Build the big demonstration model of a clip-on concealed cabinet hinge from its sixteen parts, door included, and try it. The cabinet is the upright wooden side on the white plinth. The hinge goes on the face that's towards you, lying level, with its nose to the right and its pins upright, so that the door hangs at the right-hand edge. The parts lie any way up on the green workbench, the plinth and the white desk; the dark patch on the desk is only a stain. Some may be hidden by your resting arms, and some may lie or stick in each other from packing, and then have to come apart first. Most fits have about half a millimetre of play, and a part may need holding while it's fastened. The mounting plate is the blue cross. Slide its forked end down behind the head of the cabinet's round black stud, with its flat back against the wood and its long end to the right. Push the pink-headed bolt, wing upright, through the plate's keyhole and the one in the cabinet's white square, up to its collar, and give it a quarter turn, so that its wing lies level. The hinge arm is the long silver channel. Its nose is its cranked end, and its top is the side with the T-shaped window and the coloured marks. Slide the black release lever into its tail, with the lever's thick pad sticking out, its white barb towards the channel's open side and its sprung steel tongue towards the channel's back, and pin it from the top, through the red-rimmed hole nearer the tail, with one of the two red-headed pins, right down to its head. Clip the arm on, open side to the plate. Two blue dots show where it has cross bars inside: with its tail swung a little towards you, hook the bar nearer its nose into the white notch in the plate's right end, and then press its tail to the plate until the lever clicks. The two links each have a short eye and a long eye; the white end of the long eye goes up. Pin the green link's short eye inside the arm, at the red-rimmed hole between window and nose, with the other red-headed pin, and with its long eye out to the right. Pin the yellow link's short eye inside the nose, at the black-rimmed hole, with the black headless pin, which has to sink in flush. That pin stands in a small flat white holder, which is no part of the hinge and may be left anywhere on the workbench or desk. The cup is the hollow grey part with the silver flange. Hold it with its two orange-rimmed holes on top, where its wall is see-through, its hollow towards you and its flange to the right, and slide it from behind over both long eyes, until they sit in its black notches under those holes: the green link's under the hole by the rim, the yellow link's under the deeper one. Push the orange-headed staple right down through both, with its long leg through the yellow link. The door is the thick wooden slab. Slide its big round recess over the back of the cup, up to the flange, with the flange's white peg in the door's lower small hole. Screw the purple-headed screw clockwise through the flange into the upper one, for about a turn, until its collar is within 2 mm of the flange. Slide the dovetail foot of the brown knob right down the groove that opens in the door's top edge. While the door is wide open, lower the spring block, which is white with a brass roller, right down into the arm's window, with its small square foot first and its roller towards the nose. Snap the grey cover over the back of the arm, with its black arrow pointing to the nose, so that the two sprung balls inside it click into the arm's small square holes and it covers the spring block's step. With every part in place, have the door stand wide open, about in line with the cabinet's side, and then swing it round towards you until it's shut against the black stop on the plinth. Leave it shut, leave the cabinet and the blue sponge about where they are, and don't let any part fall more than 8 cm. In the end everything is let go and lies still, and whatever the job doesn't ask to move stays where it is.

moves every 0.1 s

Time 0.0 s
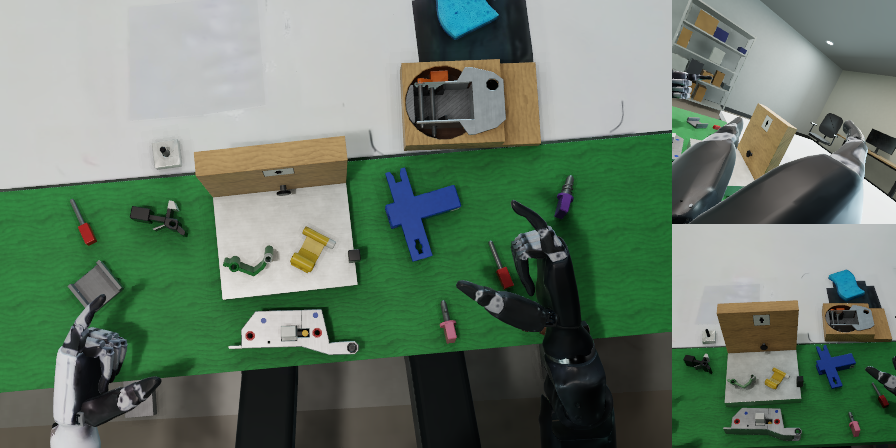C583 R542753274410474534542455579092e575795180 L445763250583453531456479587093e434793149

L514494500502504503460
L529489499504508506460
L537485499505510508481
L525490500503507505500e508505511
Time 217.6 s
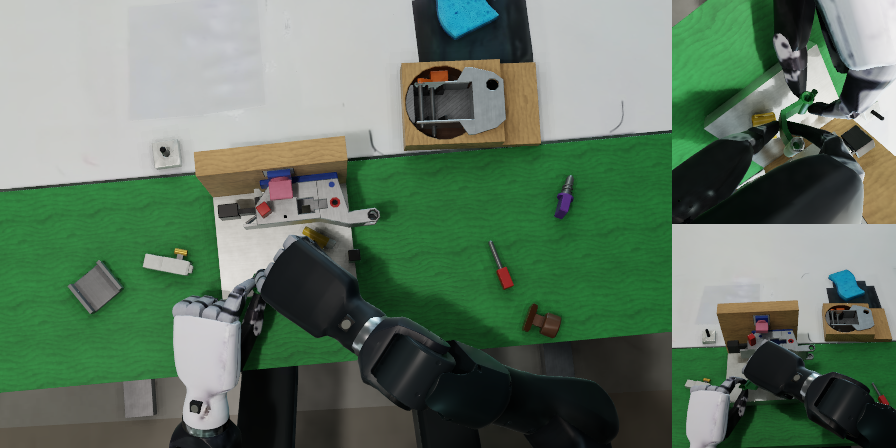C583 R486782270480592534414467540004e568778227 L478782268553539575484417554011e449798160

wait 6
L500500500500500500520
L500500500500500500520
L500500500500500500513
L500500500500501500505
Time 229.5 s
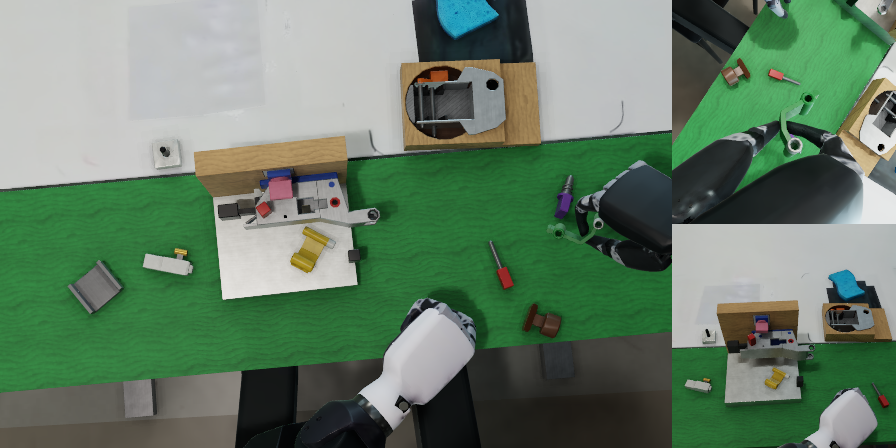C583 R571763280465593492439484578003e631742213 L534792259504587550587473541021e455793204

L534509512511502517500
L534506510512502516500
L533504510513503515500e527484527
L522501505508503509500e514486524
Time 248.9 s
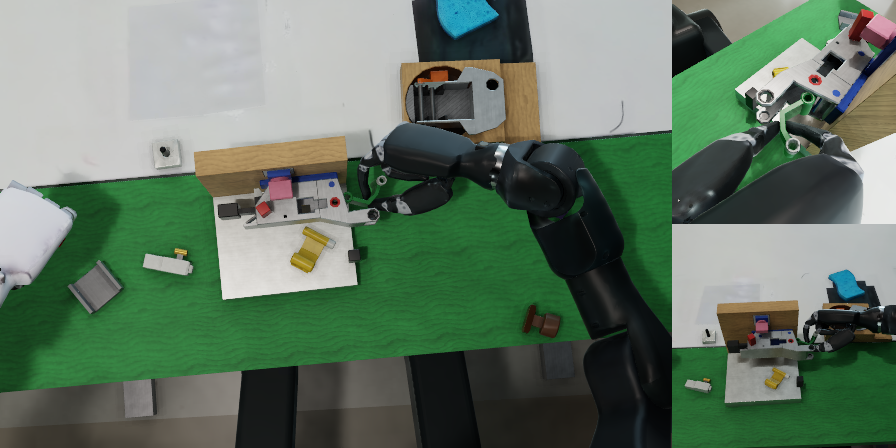C583 R511782293438563454430483570003e582760242 L420773281494600503554501584012e379730197

R499509500
R499511499
R500500500500500500500
hold
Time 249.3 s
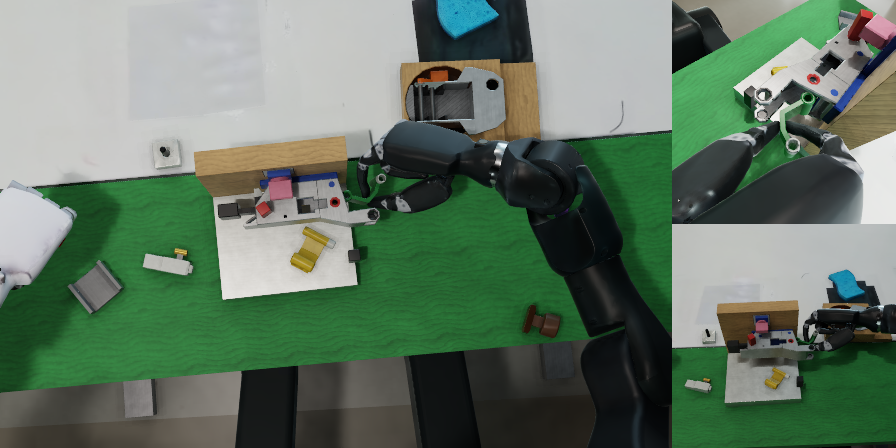C583 R510782294438564454430482569003e581759242 L420773281494600503554501584012e379730197

hold
R501502500
R501502500
R501501500500500496500
R501499500499500491500
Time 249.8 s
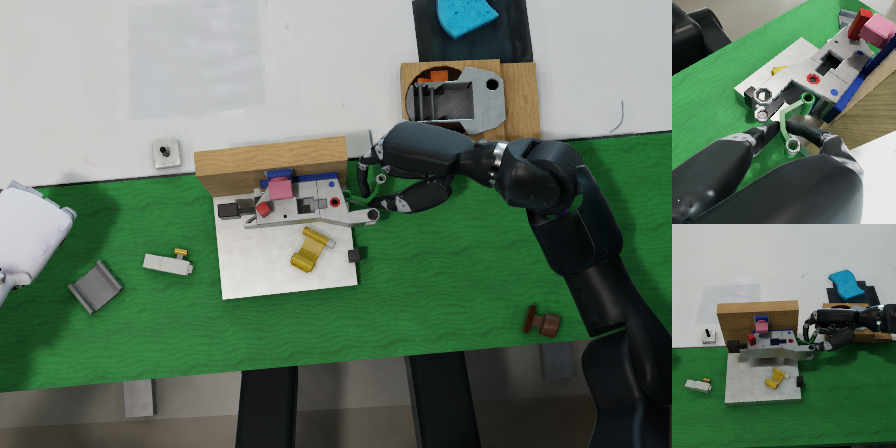C583 R510782293440564453430484569003e582759243 L420773281494600503554501584012e379730197

R501499499500500488500
R500499500501499488500
R500499500501499493500
R501500500501500497500
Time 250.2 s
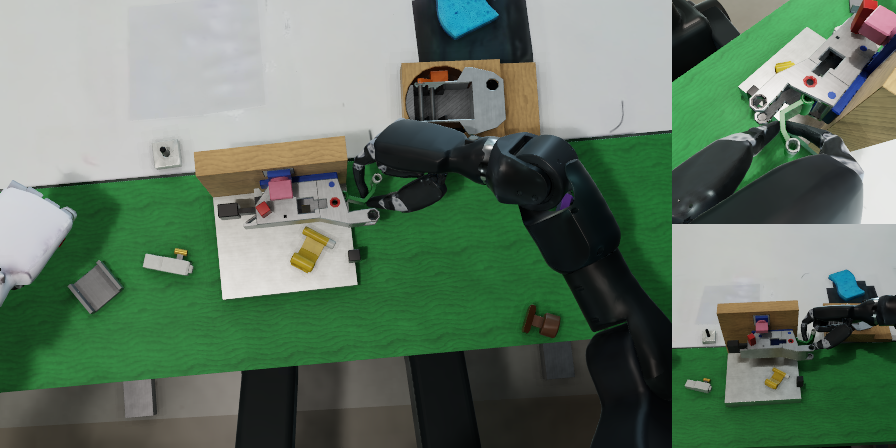C583 R510782293448571453428492569003e582756244 L420773281494600503554501584012e379730197

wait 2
R502501501
R502501501
hold
R498501499
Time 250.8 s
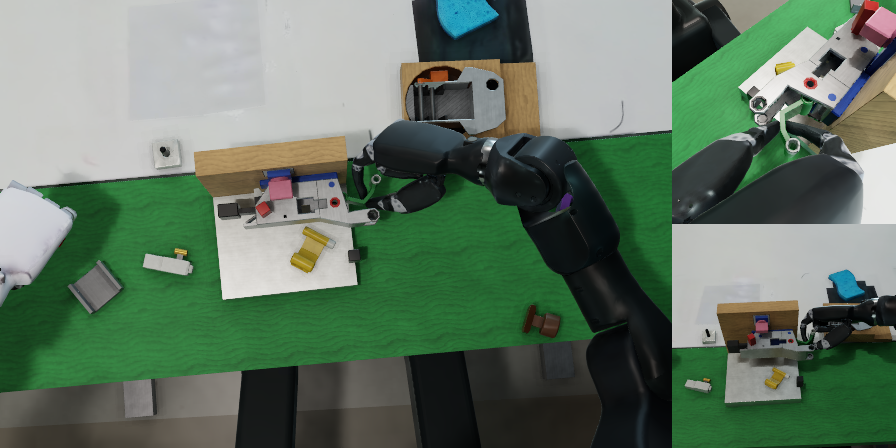C583 R510782293448572454428492569003e582756244 L420773281494600503554501584012e379730197

R496501497
R496502497
R496502496
R494502495
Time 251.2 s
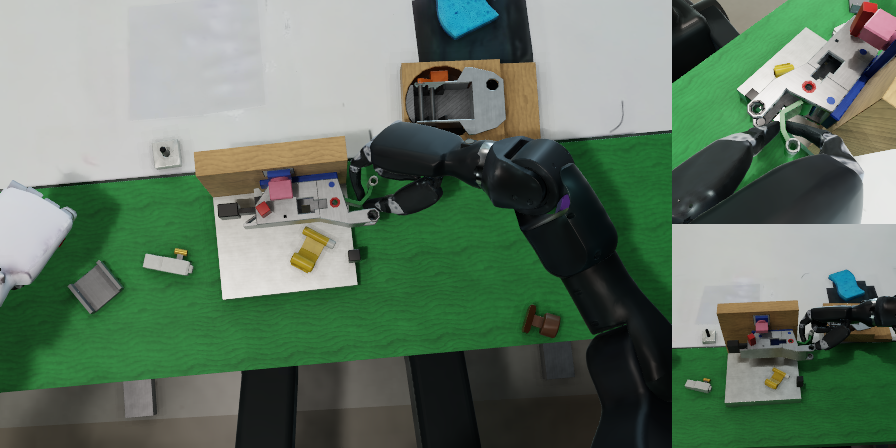C583 R509782292448572454428492569003e582757244 L420773281494600503554501584012e379730197

R495502496
R497502497
R500500500
hold
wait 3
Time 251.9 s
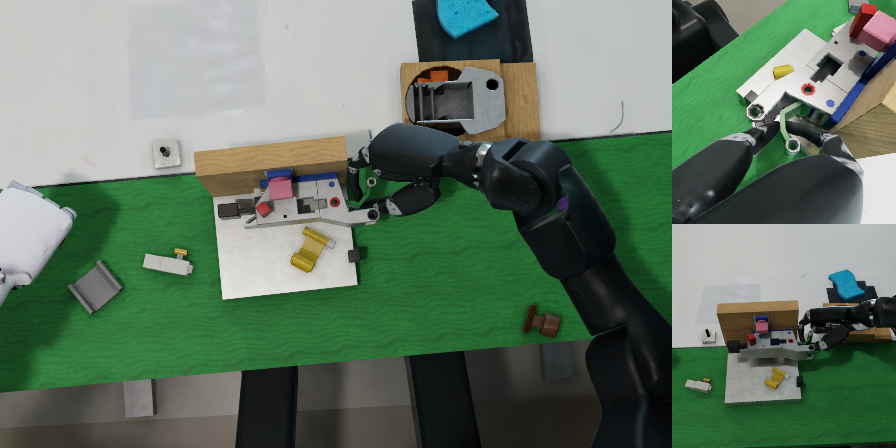C583 R508782292448572454429493570003e582757244 L420773281494600503554501584012e379730197

R500500499
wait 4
R499499497
R498498494
R498500495
R498502497
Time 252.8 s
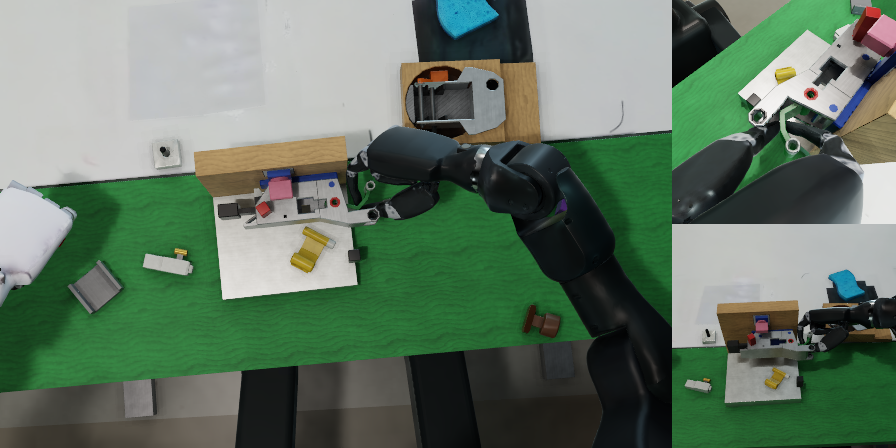C583 R508781291448572454428493569003e583757243 L420773281494600503554501584012e379730197

R499500500
R499498500
R499499500
R499500500
hold
hold
hold
hold
hold
hold
R499499500
R498498500
R498500500
R499502500
R499500500
R498498500
R498499500
R498500500
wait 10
R499499499
R500498498
hold
hold
hold
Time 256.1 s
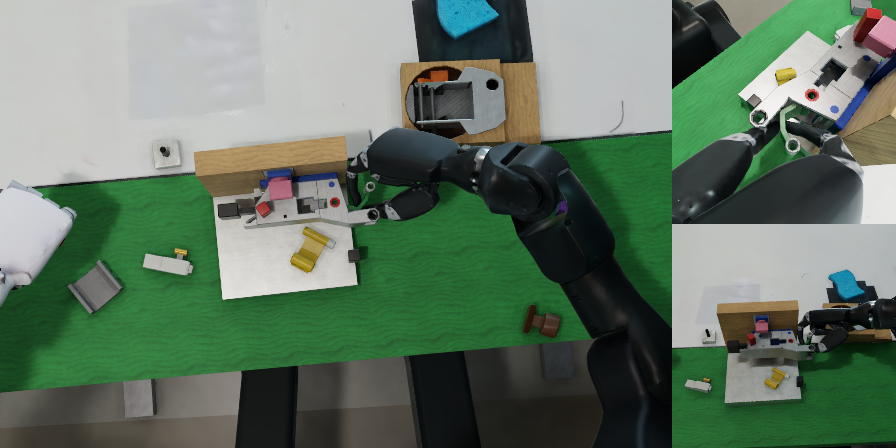C583 R508782291448572454428493569003e583758243 L420773281494600503554501584012e379730197

hold
L515505499500503497493
L529508497499505493493
L538511496499507490493
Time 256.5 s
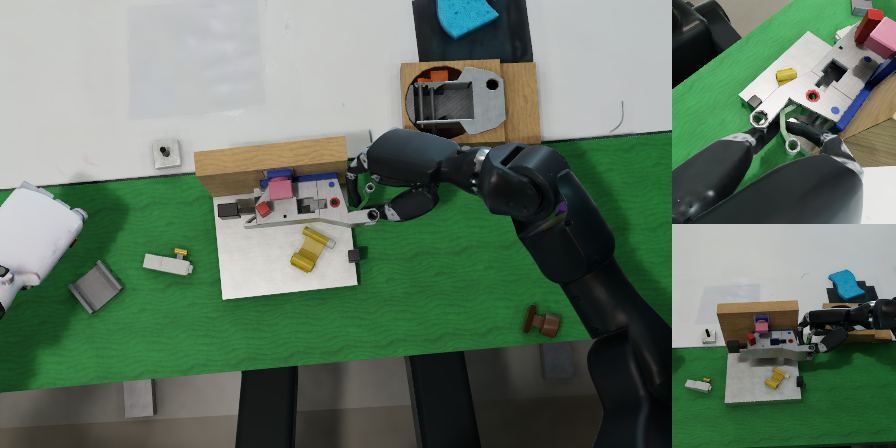C583 R508781291448572454428493569003e583758243 L425774281499600503556498582012e380732198

L531509496500506492493
L531508495499506492493
L536507494499506491493
L542506495499507490493
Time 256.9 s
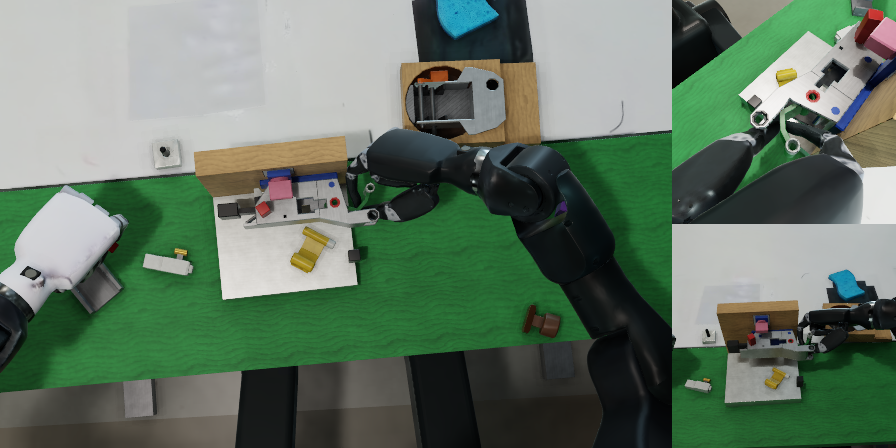C583 R508781291448572454428493569003e583758243 L437777279510599502562492578012e382737200

L531504495499506492493
L530501496499505492493
L535499494499506490493
L542498493499507488493
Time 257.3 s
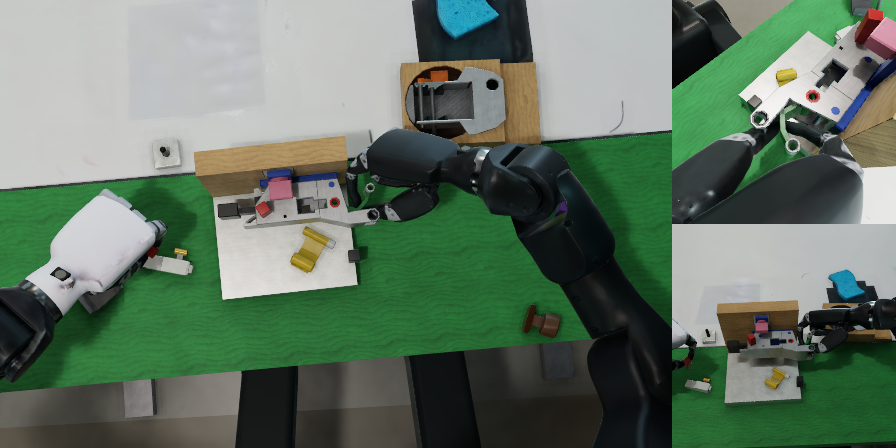C583 R508781291448572454428493569003e583758243 L449777278522598499565486574012e384741203

L530499495499505492493
L529495495498504491493
L534491494498504489493
L539488494499505488493
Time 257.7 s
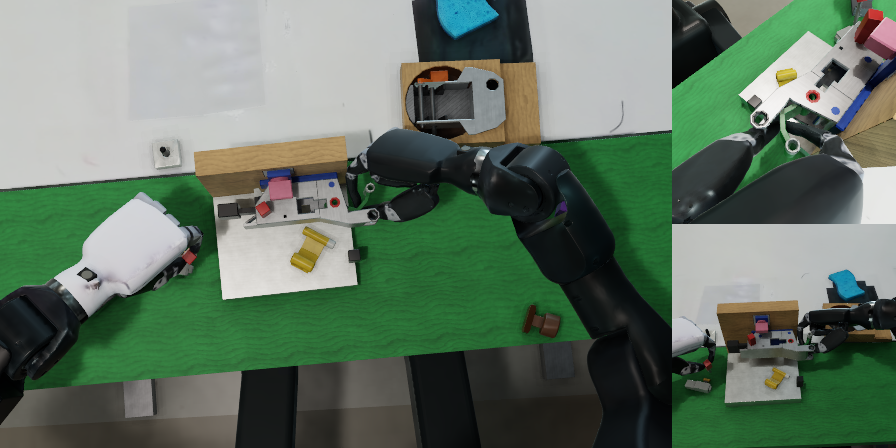C583 R508781291448572454428493569003e583758243 L460775276534594495567479571012e387746206

L529491495499504491493
L527488495498503491493
L531483495497503489493
L535479494497504488493
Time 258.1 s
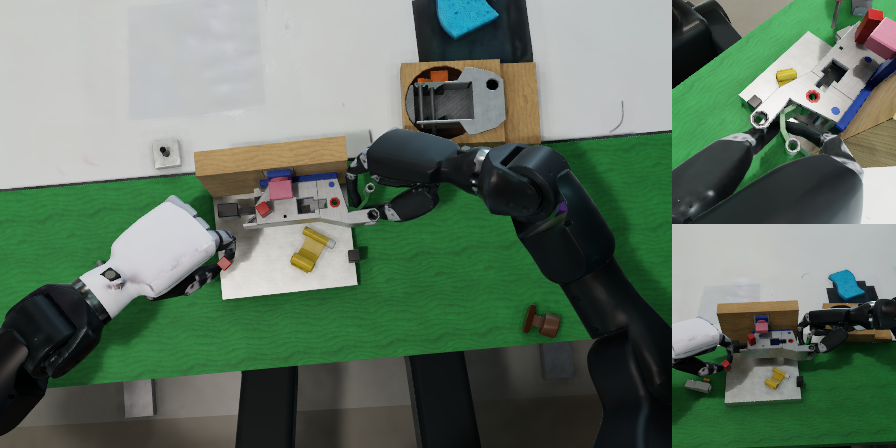C583 R508781291448572454428493569003e583758243 L471771274547588490566473570012e391749209

L526484496499503492493
L530476496497502490493
L539465494493502486493
L545453493492502484493
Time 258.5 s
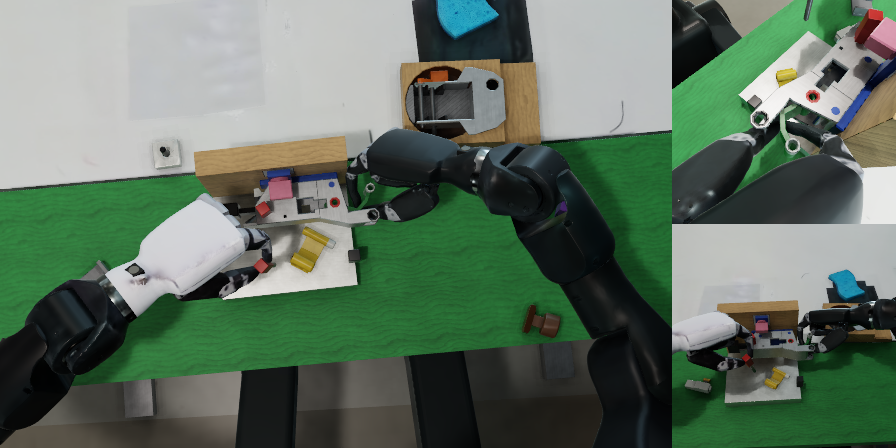C583 R508781291448572454428493569003e583758243 L482762272560578482562469572012e395751214

L544449493491501485493
L539445494489499487493
L537443494488498489493
L533443493487496492493
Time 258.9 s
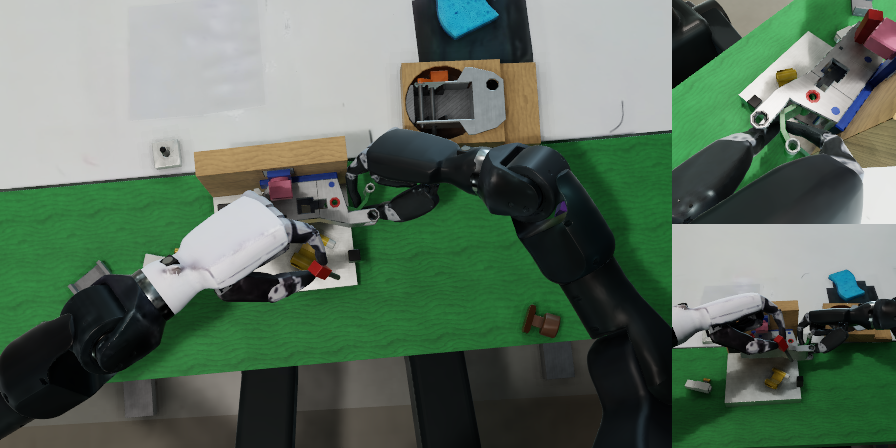C583 R508781291448572454428493569003e583758243 L498742269575558470553473580012e401743225

L526447494488494498493e493362531
L518451498487490503493e505363520
L518451497485488503493
L518454495484486505493
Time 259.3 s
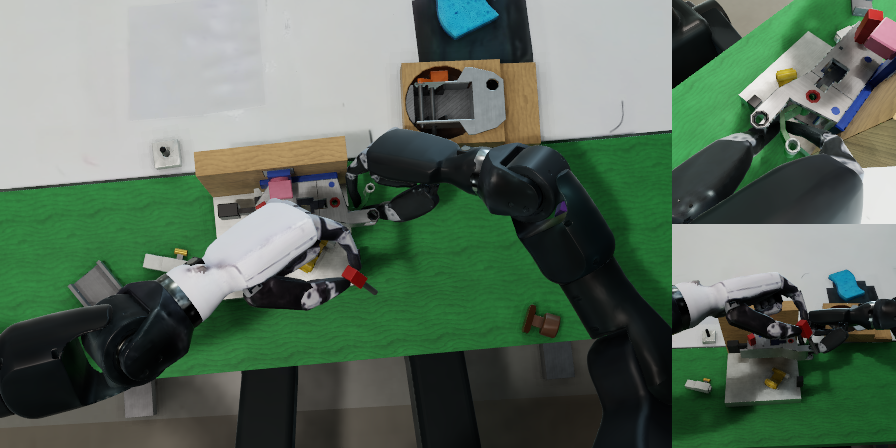C583 R508781291448572454428493569003e583758243 L505729267580549465544491589012e401707233

L517460494486485506493e532396500
L515471495488485508493
L515480496490486509493
L513491498493488509493
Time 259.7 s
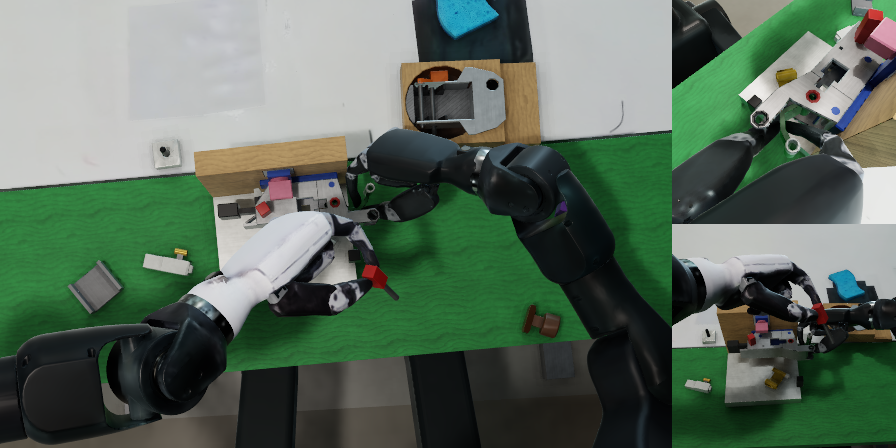C583 R508781291448572454428493569003e583758243 L509722267584548473523514596012e412679233

L510500501494488509493
L506509506494486510493e538463499
L503514510496485512493e542466500
L500517515499485513493
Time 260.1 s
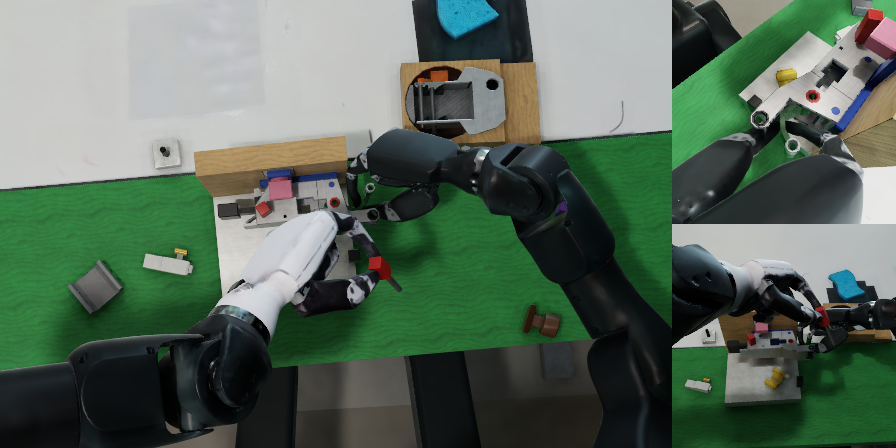C583 R508781291448572454428493569003e583758243 L510726270581557486499525597012e426667233

L499520517500485513493
L496525519501485513493
L494528520503486514493e552485505
L492529520505488515493e556486503
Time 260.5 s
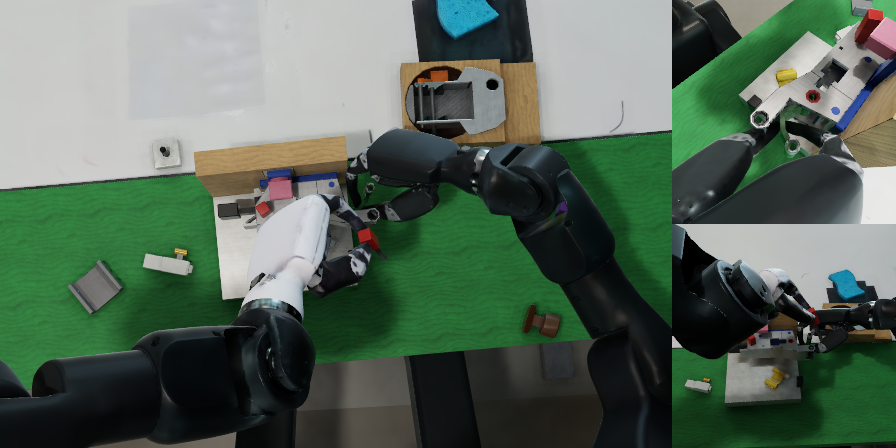C583 R508781291448572454428493569003e583758243 L507736278572570503474522594012e441663236

L490528521507489517493
L495517513505493511493
L496519512505495511493
L493522516507494512493e548502502
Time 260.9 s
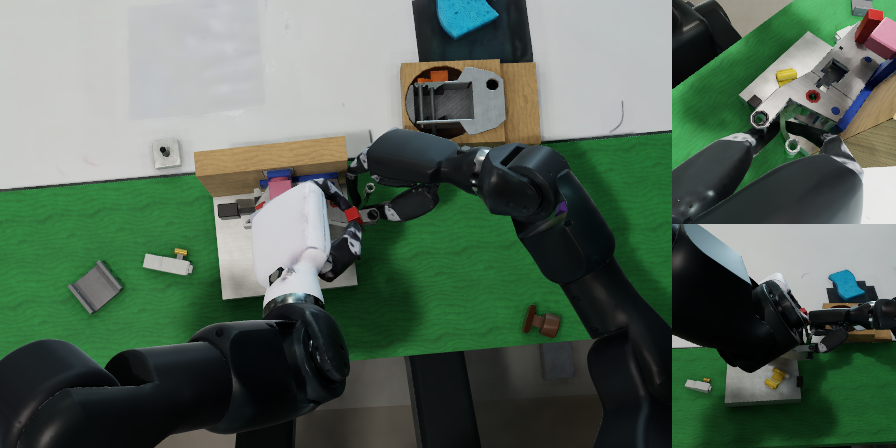C583 R508781291448572454428493569003e583758243 L504744284558579517461509592012e456663238

L494519512505495510493e547499498
L496517508505497511493
L498513510507498510493
L497514509506497509493e540508498
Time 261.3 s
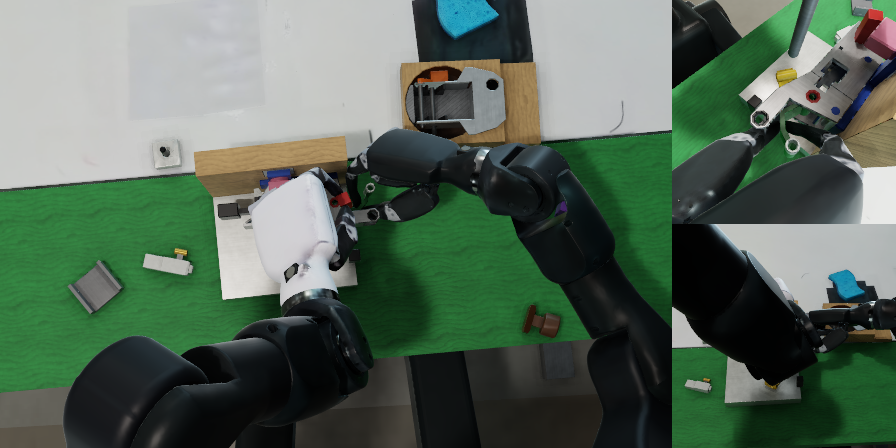C583 R508781291448572454428493569003e583758243 L502750289547584526455497589012e470664238

L498515505504498508493e539506495
L499511504503500506493
L501507503503500503493
L500507502e522503495
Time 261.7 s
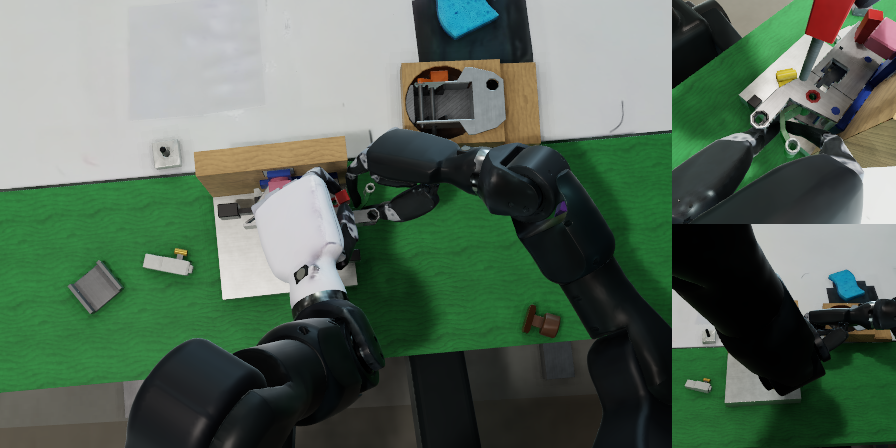C583 R508781291448572454428493569003e583758243 L502754290542586530454491589012e480667237

L498509503501500502493e524503493
L500508502501501503493
L500505502
L500503501
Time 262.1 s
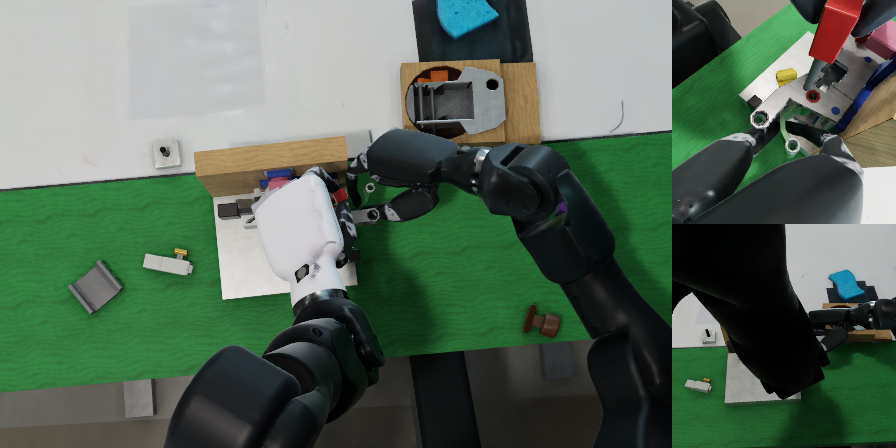C583 R508781291448572454428493569003e583758243 L501757290540586531455489589012e485668236

Le508501497
Le507500497
hold
hold
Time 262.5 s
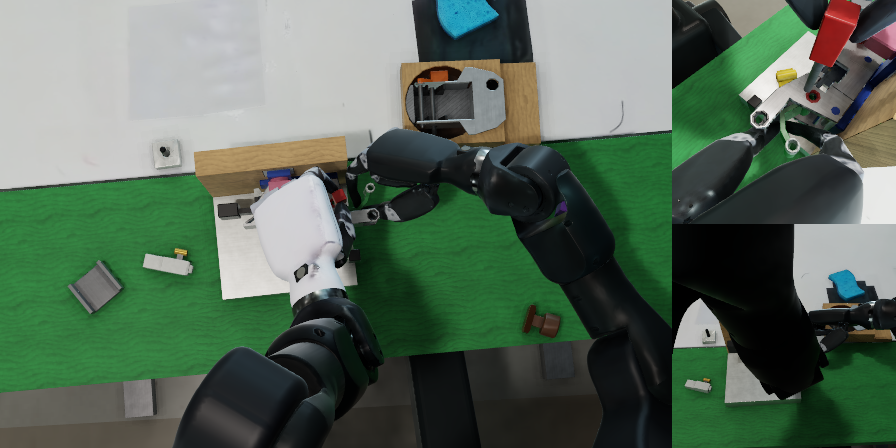C583 R508781291448572454428493569003e583758243 L501758291540586531455489589012e486669236

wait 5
L499502501
L498503502501500499493
L497504503
L496505502
L497504501e502503501
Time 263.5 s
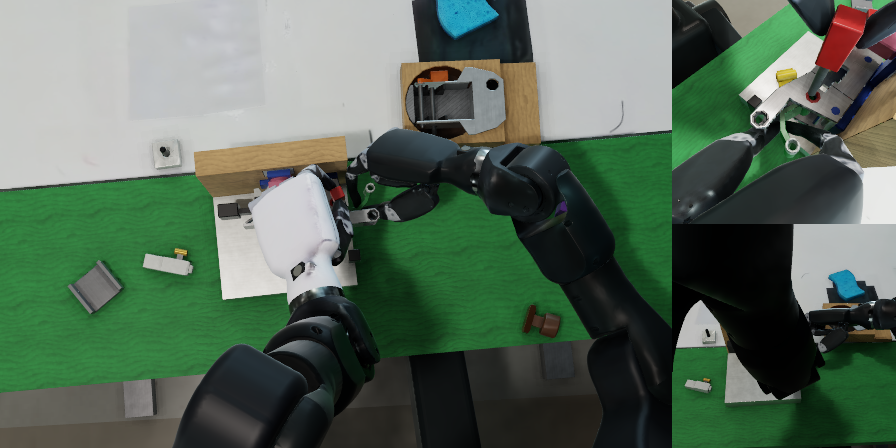C583 R508781291448572454428493569003e583758243 L500758291541586532454489588012e486669237

L499502501e503502500
hold
hold
L500504500
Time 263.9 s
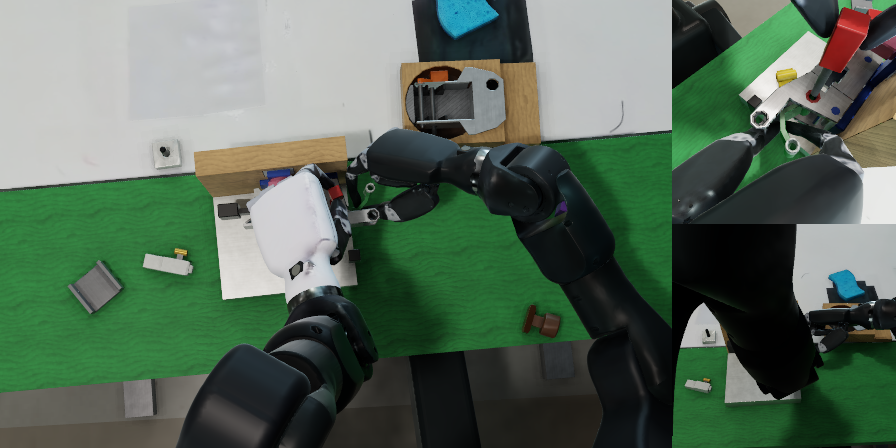C583 R508781291448572454428493569003e583758243 L500759292540586532455489588012e487670237

L499507500
L500507500
L499508499
L500508500
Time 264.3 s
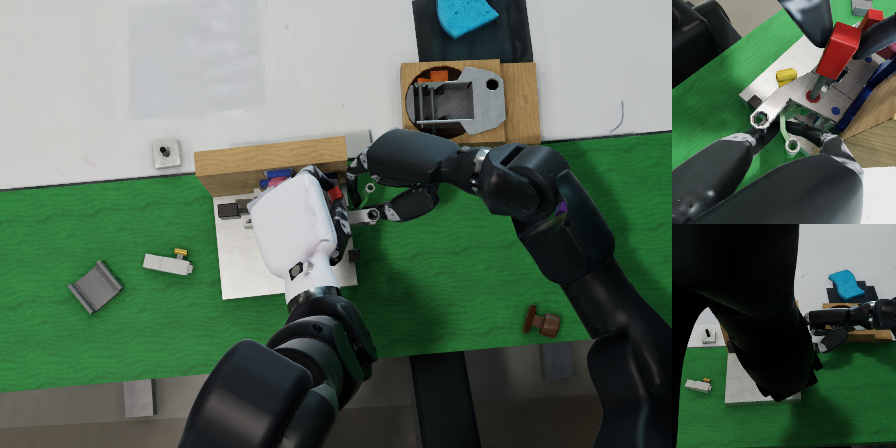C583 R508782291448572454428493569003e583758243 L500761292541586532454489588012e487671237

L500508500
L501508500
L500500500
hold
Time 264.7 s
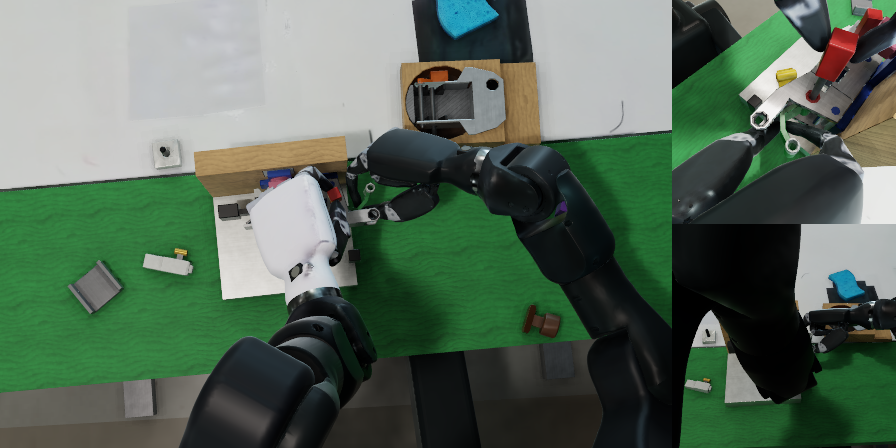C583 R508782291448572454428493569003e583758243 L500761292540586532454489588012e488672238

L500500500
L500499499
L500499498
L500500498
L500503499
L500506499
L500505499
L500508499
L500500500
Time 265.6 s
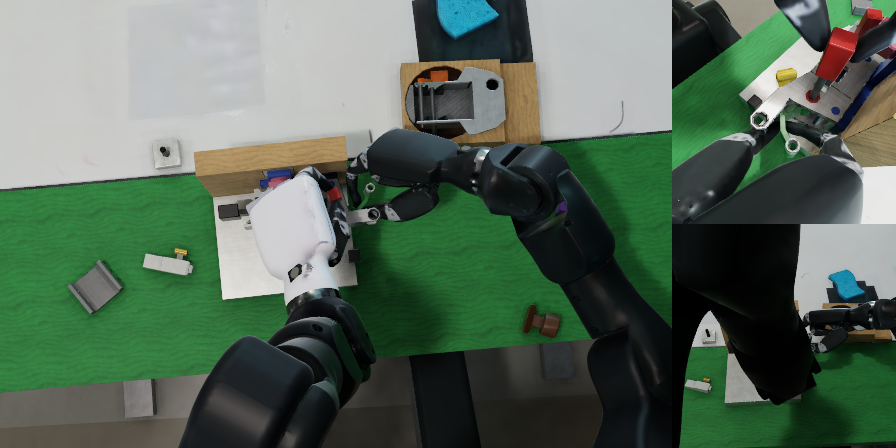C583 R508782291448572454428493569003e583758243 L500761291541585532454488588012e488672238

L500500500500500500493
L500500500
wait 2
L499501500498500498493
L499502501497500497493
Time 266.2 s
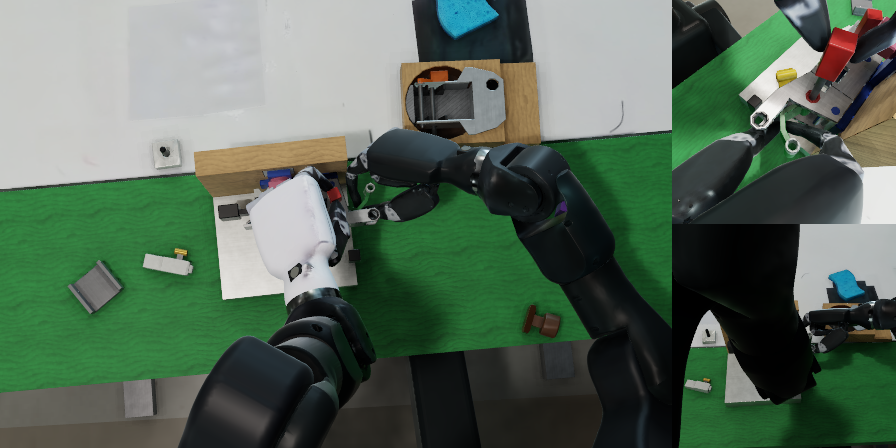C583 R508782291448572454428493569003e583758243 L500761292541585532454489588012e487672238

L499502500497500499493
L499502500498501502493
L499502500499501503493
L499501500501500504493
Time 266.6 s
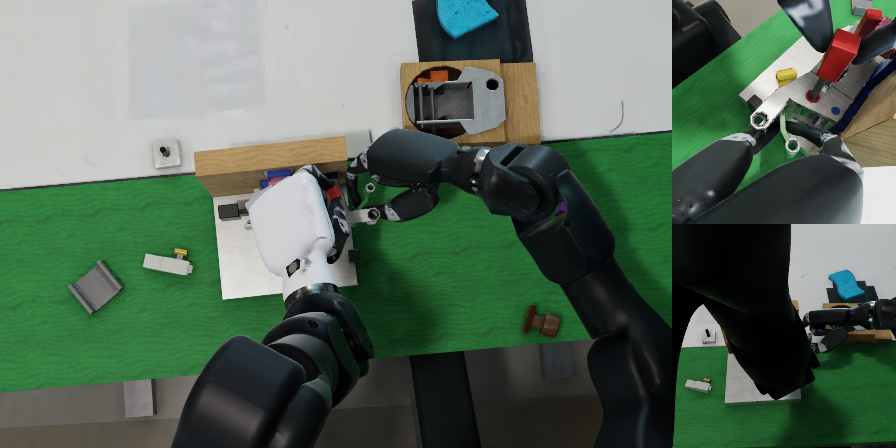C583 R508782291448572454428493569003e583758243 L500762292541586530455491589012e486672238

L498501500502500503493
L498502500503500502493
L498502501503500501493
L498502502503500500493
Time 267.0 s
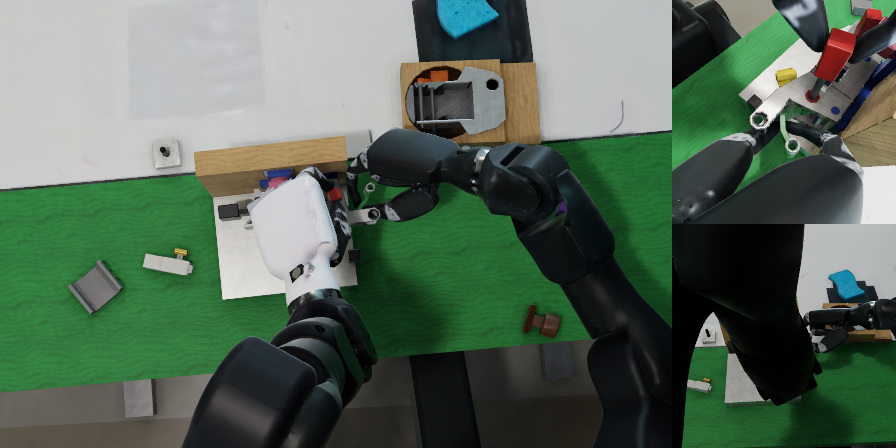C583 R508782291448572454428493569003e583758243 L500762291540586533455487588012e488673238

L498502502502500498493
L499502502501500497493
L500503502499500497493
L501502502498500497493
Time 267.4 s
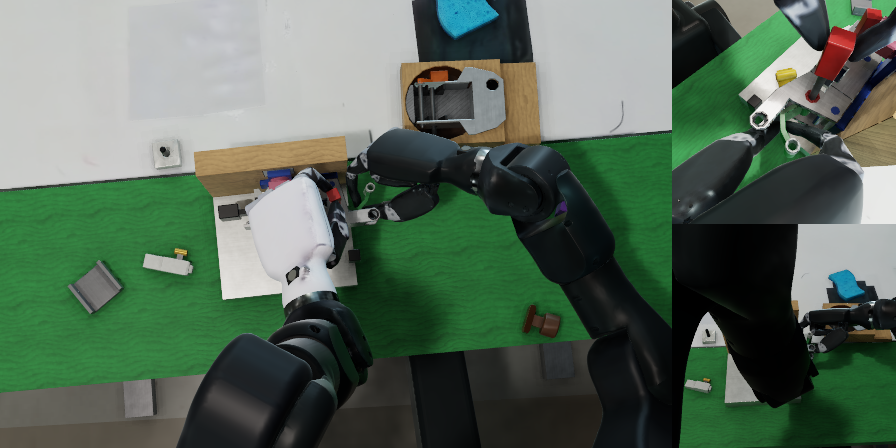C583 R508782291448572454428493569003e583758243 L500762291542584533454488588012e487673239

L501502501497500498493
L501502500497500499493
L500503501499500501493
L499505501501500503493
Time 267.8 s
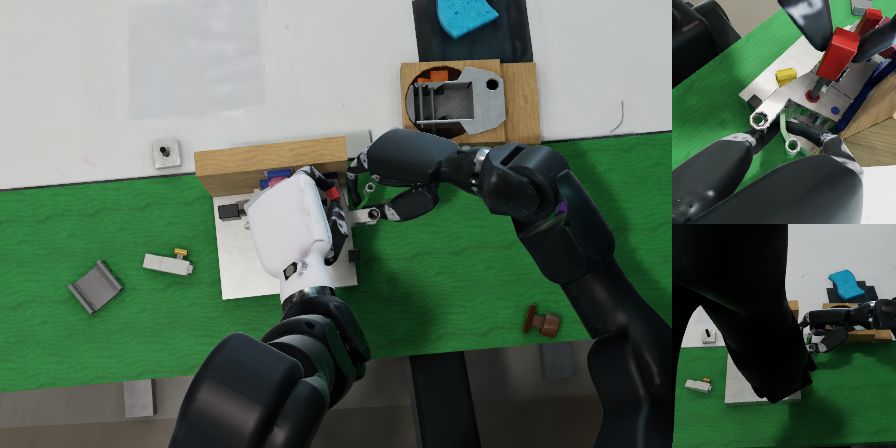C583 R508782291448572454428493569003e583758243 L500762292543585532454490588012e486672239

L500505501
L500505501
L499504501
L499504501
L499504501
L499504501
L499504501
L499504501
L499503499497500500493
